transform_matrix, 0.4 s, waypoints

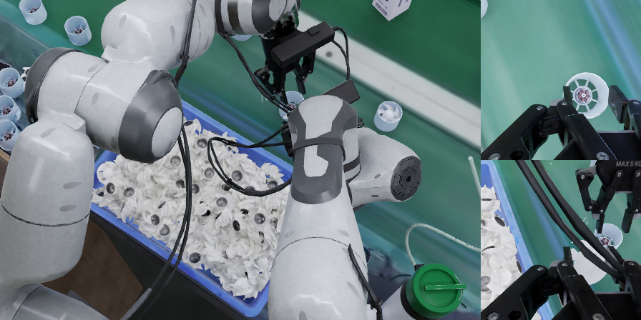R 572 220 159, 28 69 -67, 93 -38 -1, 39. L 666 285 72, -17 -41 -90, -93 37 0, 42. Camera 61 -18 1220, 33 24 -91, 59 -81 0
right matrix: 0.258 0.926 0.275 0.572 0.623 -0.377 0.685 0.220 0.738 -0.005 -0.674 0.159; gripper: 0.039
left matrix: -0.333 -0.928 -0.166 0.666 -0.831 0.372 -0.413 0.285 0.445 0.001 -0.896 0.072; gripper: 0.042

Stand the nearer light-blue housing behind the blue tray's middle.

right matrix: 0.261 0.926 0.271 0.640 0.620 -0.376 0.688 0.231 0.740 -0.011 -0.673 0.104; gripper: 0.000
left matrix: -0.282 -0.929 -0.242 0.667 -0.710 0.371 -0.598 0.288 0.645 0.003 -0.764 0.028; gripper: 0.072
